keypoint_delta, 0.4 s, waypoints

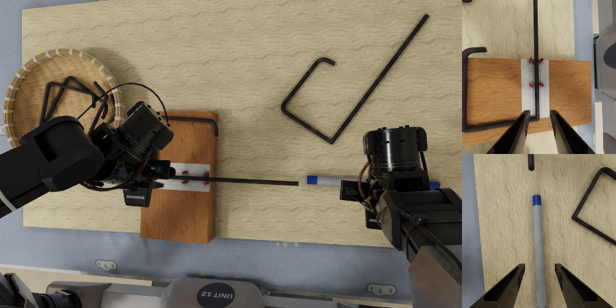R 112 650 -62, 0 100 1, 8 -1 100, 38. L -278 609 -48, 0 98 -20, -4 -19 -98, 25. Camera 736, -22 98 -1, 98 22 0

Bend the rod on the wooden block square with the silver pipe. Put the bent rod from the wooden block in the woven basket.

R508503498503499492498501501 L515505496501499496500500505
